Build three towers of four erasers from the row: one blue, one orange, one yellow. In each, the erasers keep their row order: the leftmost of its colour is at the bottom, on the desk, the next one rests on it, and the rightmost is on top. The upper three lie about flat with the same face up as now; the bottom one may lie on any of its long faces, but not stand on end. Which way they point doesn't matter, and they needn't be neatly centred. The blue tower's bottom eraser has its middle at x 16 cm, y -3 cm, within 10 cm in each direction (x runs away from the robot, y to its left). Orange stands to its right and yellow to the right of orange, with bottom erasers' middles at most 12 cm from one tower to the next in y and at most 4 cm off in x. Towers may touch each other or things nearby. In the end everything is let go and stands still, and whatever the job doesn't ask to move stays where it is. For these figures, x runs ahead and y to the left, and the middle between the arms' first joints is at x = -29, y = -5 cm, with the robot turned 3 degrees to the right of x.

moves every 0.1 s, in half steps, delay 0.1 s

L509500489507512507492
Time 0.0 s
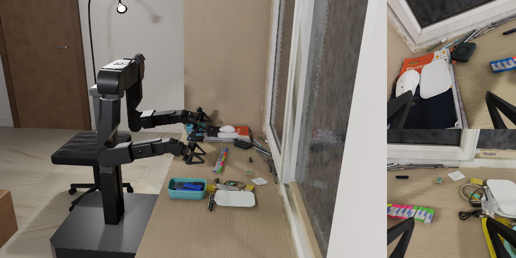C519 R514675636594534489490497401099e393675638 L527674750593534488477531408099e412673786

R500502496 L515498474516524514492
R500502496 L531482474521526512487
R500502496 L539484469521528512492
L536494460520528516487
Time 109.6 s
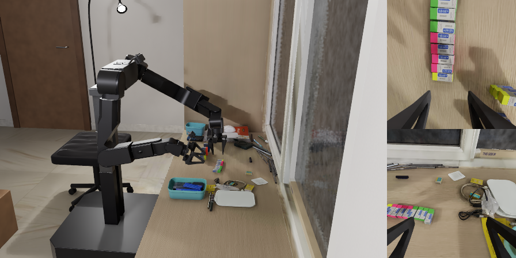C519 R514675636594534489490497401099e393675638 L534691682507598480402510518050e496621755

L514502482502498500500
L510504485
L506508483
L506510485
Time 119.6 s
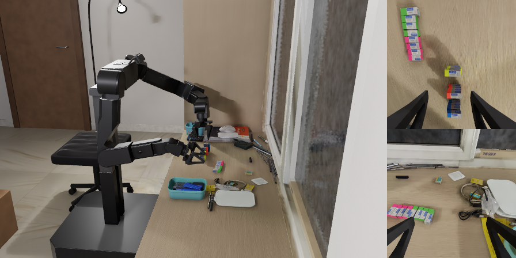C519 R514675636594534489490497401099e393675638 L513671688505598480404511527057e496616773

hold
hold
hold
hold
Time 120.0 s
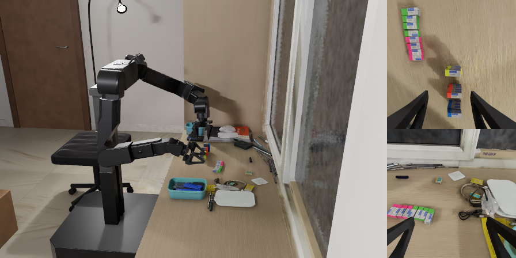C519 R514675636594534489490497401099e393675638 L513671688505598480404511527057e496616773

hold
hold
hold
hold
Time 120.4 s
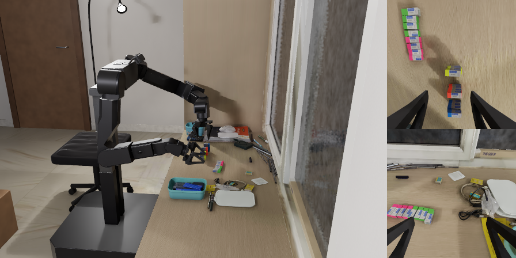C519 R514675636594534489490497401099e393675638 L513671688505598480404511527057e496616773

done
